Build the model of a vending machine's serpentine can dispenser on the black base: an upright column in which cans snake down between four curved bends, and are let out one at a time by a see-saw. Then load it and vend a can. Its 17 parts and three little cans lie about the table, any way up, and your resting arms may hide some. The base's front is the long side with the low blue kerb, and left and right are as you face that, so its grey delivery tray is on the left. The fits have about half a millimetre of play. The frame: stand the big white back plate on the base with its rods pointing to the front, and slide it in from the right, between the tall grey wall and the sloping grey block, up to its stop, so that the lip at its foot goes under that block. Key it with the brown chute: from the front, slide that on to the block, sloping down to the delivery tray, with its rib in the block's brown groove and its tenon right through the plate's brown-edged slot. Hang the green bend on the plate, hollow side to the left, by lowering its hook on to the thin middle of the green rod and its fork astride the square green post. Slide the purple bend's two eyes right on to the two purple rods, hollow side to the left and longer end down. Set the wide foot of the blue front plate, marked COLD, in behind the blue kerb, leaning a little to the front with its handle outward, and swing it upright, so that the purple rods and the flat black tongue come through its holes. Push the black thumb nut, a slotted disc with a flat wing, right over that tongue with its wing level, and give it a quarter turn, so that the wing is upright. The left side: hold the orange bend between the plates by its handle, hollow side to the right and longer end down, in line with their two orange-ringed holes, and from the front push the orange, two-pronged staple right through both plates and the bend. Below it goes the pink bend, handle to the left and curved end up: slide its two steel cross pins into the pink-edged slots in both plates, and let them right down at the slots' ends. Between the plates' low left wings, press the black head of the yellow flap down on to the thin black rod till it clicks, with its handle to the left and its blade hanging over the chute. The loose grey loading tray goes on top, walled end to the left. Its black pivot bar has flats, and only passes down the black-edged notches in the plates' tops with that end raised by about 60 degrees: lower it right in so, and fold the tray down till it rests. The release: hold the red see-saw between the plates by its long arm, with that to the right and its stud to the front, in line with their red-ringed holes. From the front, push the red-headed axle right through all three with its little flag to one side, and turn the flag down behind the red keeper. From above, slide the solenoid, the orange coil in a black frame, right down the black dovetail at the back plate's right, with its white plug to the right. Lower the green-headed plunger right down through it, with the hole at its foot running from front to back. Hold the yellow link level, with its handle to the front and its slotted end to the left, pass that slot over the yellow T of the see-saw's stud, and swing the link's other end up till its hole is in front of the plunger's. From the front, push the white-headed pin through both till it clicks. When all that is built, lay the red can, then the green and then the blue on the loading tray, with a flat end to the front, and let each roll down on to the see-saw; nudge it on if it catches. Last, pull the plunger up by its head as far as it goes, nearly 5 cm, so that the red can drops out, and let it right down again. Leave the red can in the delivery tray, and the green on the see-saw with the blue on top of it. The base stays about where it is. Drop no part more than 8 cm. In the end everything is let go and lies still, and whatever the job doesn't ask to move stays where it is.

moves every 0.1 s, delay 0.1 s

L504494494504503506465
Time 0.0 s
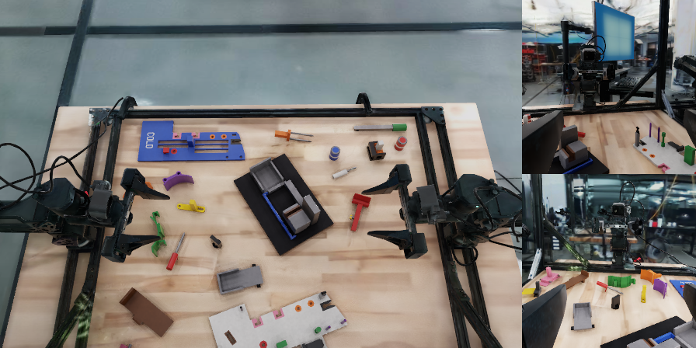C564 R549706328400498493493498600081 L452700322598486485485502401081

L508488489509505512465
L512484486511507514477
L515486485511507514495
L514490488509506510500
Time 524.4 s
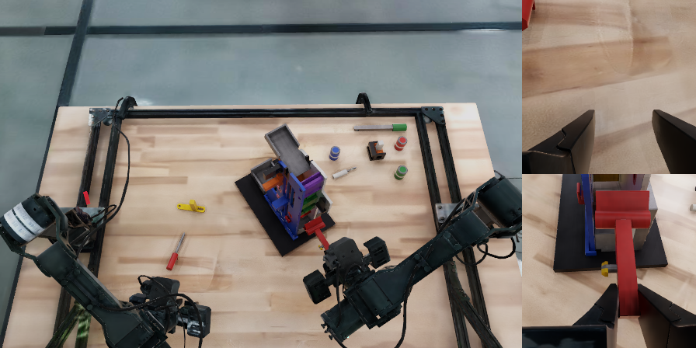C564 R537737315467570564588499547012 L456753290537582544593472476039

L487496506510498502500
L488497507510498502500
L488497508511499502500
L489497509512499503500
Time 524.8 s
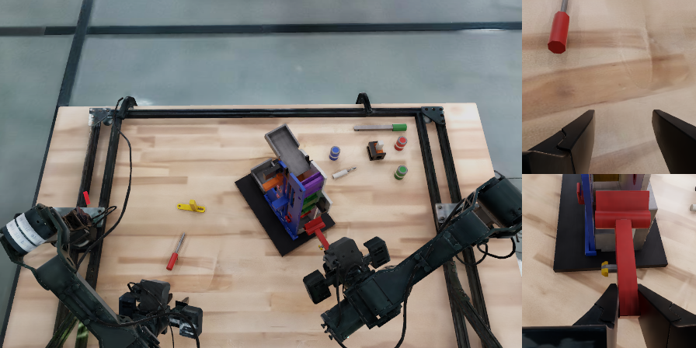C564 R537737315467570564588499547012 L450751293533576557594479474039

L492498506508499502500
L493498506508499501500
L492499508509498502500
L492499508510499502500
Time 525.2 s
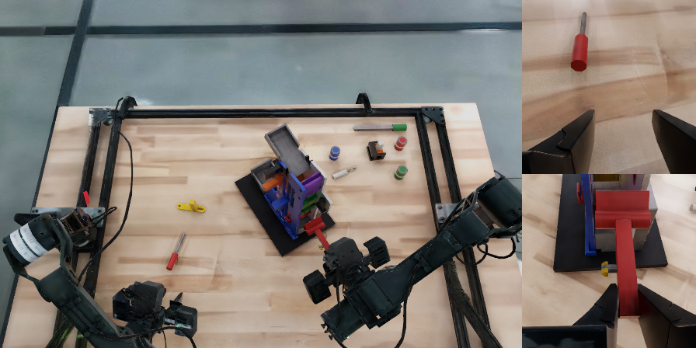C564 R537737315467570564588499547012 L446750296530569566595485473039

L493499507509499502500
L495499507508499502500
L496498506508499502500
L496499506508499502500
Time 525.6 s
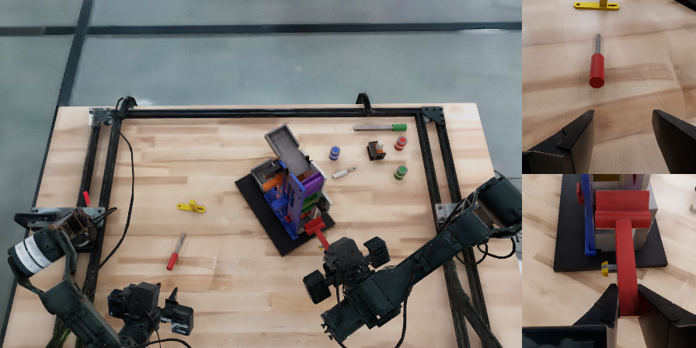C564 R537737315467570564588499547012 L444749299527561575596491473039

L496499505507500501500
L496499504506500501500
L497499504505500501500
L498501504503499501500
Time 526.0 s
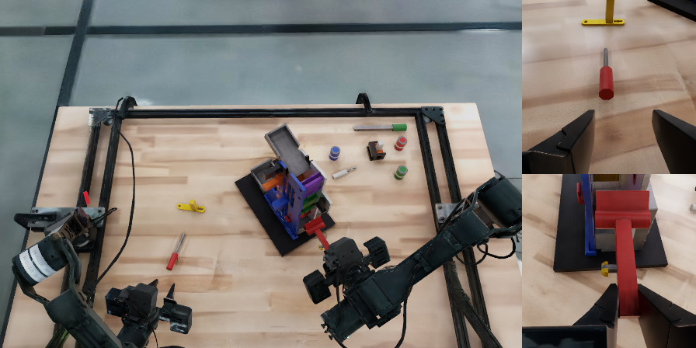C564 R537737315467570564588499547012 L442749302525554580596495473039

L500501504
L500502505502500500500
L500502505
L500502505
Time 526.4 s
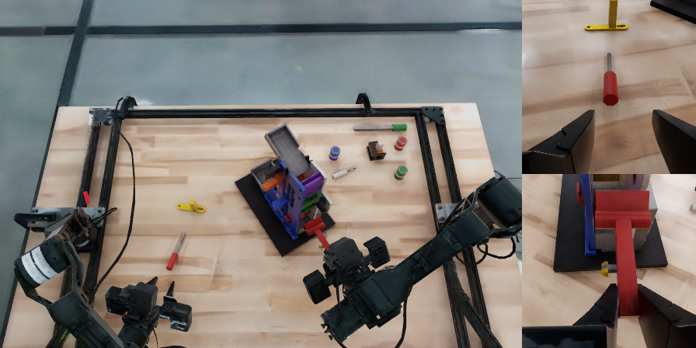C564 R537737315467570564588499547012 L442749303525552582596496473039

L500502505501500500500
L501502505502500501500
L501502505
L501502505502500500500
